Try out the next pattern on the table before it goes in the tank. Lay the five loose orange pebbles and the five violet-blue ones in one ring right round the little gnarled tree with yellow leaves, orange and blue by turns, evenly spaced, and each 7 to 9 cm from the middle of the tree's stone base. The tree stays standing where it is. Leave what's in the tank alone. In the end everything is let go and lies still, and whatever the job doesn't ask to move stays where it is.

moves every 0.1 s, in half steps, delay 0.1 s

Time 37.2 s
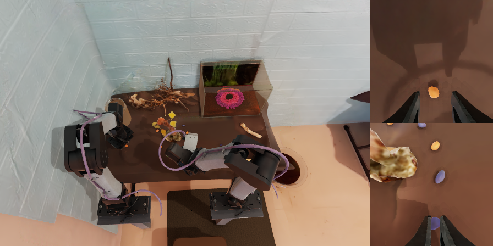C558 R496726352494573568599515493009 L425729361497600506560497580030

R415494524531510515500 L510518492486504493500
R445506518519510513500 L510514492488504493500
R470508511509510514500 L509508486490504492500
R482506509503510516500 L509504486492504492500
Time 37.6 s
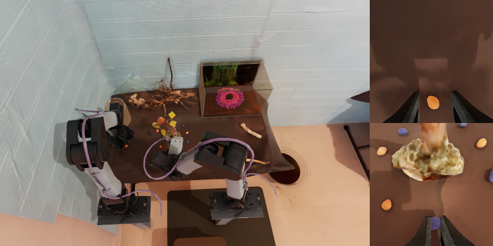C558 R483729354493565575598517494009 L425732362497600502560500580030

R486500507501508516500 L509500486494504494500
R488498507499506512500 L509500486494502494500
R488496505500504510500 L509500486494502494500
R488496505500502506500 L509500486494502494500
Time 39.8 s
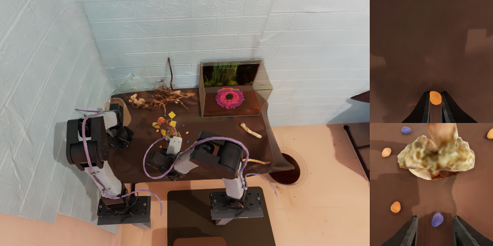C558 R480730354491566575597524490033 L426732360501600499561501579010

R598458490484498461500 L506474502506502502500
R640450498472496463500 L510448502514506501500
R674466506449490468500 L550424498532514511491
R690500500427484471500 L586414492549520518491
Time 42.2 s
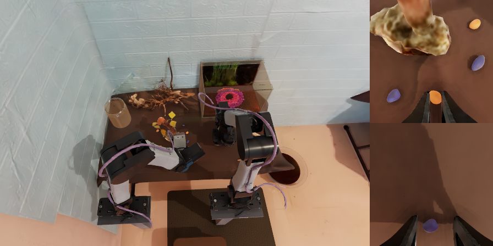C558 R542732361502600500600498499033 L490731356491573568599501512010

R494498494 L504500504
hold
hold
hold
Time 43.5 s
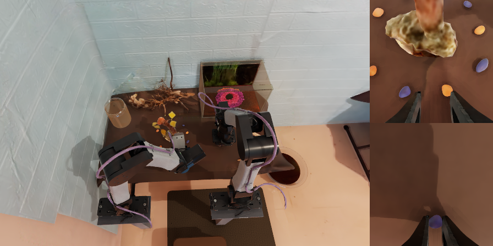C558 R540731360499600498600501501012 L487726355486569571598502518027

R443438474515466515490 L355400478520482505500
R414454462527460513490 L342402493508490508500
R392474447536456508490 L336402505498494510500
R375490441552462498490 L340408513482504511500
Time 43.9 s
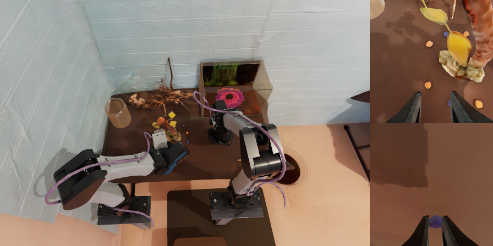C558 R532722357493599508598505518012 L467707354482562577596494528027

R368492460570472491490 L352422510467516513500
R361488486585490480490 L366432514454526512500
R360484506597506474490 L387426519448536506500
R361474534599528466490 L409430520448544498500
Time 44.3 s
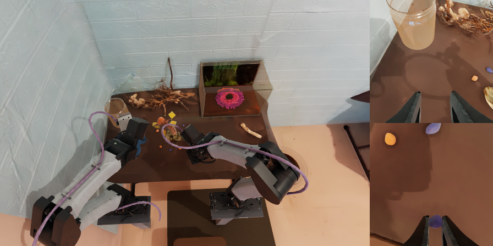C558 R508723343495594533588489546012 L437690360474568569593498538027

R362462552601542464490 L425436517448548492500
R361448580595554470490 L452456510449550486500
R382446583587558470490 L470468503453546484500
R418460584569556473490 L496480492461540484500
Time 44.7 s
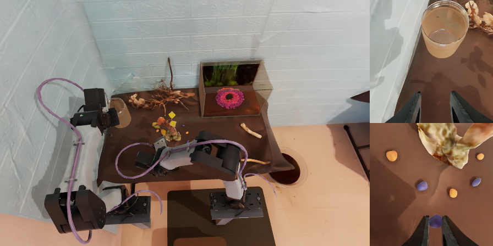C558 R479724348518573566586457525012 L418677367480583553596504529027

R441472581553552474490 L507490486467534483500
R475492573533544481490 L517498481477524487500
R487506571521538487490 L519502481488516491500
R511516560508534494490 L521500483494510492500
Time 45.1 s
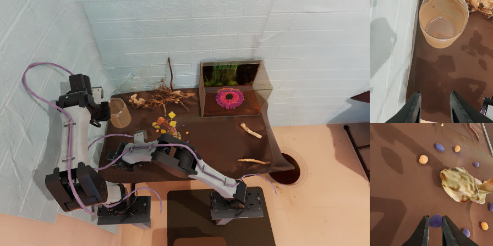C558 R461725360538557572587451493012 L415675367491591541599503516027

R512522546498530500490 L517498487498506494500
R517520527490522502490 L514496493500504494500
R515520513484516505490 L512494495502504496500
R514516503484510503490 L510492498504504496500
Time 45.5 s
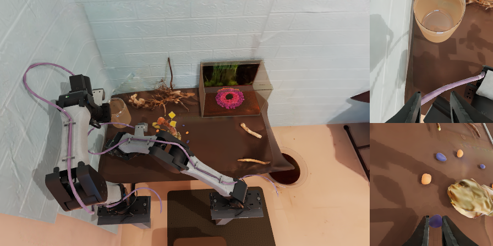C558 R460728369546560566587455480012 L416676366493592539599502514027

R512516501486506501490 L508492498
R512512499492502496490 L506492498
R508508500494500496490 L502494498
R508506500
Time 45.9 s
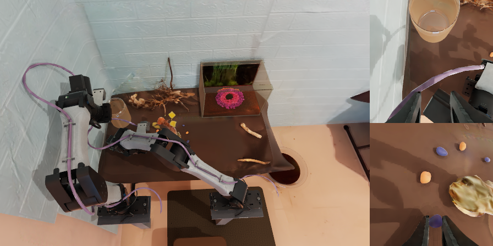C558 R461729369547565560587456479012 L417675366495592540599500513027

R508504500
R508502502
R508502502
R508502502
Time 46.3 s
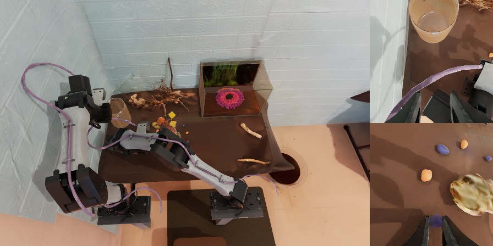C558 R461729369547566559588456480012 L417675365495591541599500512027

R508502502
R506502502
R504502500
R504500500
hold
R502500500502500498517
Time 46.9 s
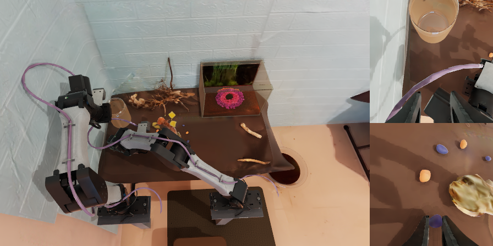C558 R462730369547565559587455480012 L417675365495591541599500512027

R500498502502500498517
R498480498510494492514
R496464494517486485500
R499450484525486481500
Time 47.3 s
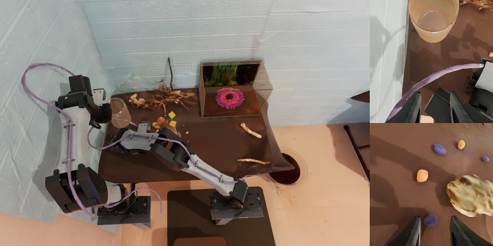C558 R463729370548564560586453480027 L418675365495591540599500512027

R503440470531486479500
R520440453538490490500
R540442446542492504500
R564444449543492526500
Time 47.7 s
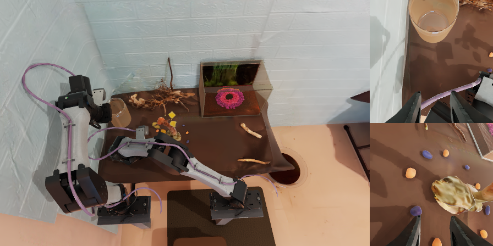C558 R466726364551550570581445480027 L417675365495591540599500512027

R562442461546492550500
R567452477539490568500
R564470487531490579500
R566486503517488579500
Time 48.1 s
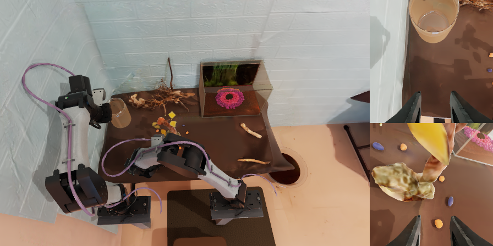C558 R485720355543543579587456477027 L417675365495591540599500512027

R561492517505486580500
R558492538487484577500
R550492550471480571500
R535490559459472564500
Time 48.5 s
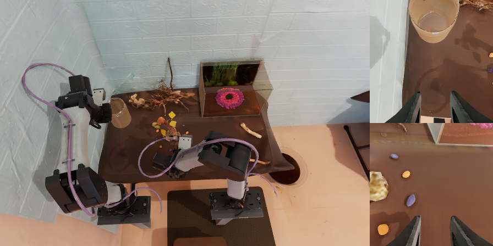C558 R507720356528554579596482478027 L417675365495591540599500512027

R521490559452462556500
R510492554450456548500
R504494544450450540500
R483494527456450536500
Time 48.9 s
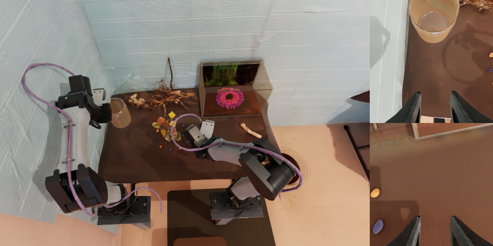C558 R522719365512577563598502480027 L417675365495591540599500512027

R467484521463452534500
R454482510479460527500
R454488502489470521500
R460488500497480514500
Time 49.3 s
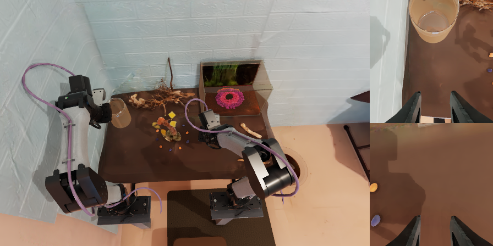C558 R524719367495588547599510492027 L417675365495591540599500512027

R466484509503486514500
R471480515507490512500
R471478519509492514500
R475478521509494512500
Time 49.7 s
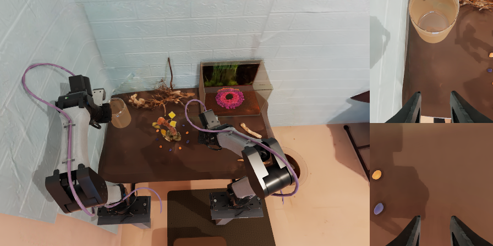C558 R522720366491590543599512496027 L417675365495591540599500512027

R481480519508496508500
R489486515508498506500
R494492508
hold
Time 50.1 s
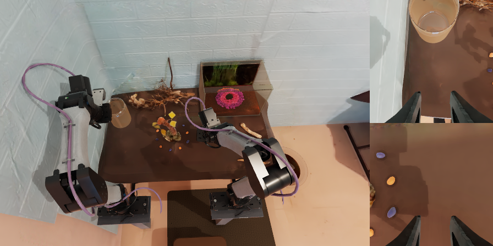C558 R519718368486588546599516499027 L417675365495591540599500512027

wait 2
R504502498
R504502498
R504502496
R502502496
R504502496
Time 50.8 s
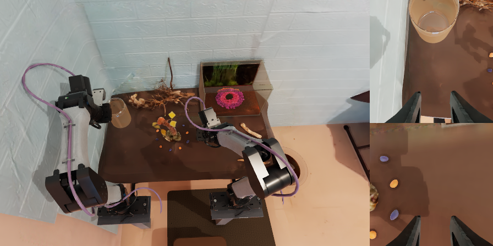C558 R519717369486587547599517499027 L417675365495591540599500512027

R504506496
R504506496
R502504496
hold
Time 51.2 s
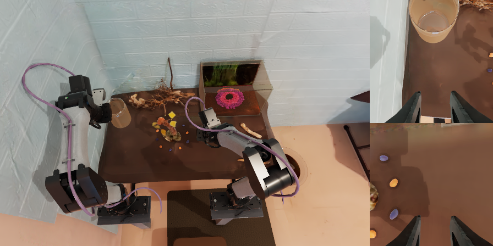C558 R519718368486587547599517499027 L417675365495591540599500512027

hold
hold
hold
hold
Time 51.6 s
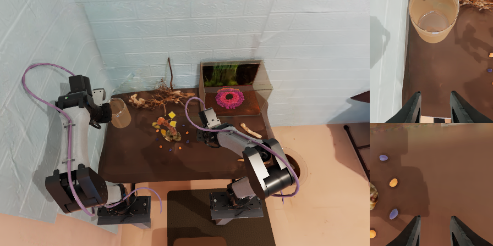C558 R519718368486587547599517499027 L417675365495591540599500512027

hold
hold
hold
hold
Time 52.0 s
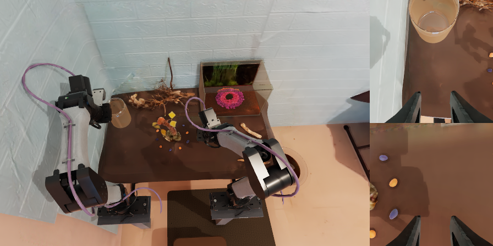C558 R519718368486587547599517499027 L417675365495591540599500512027

hold
hold
hold
hold
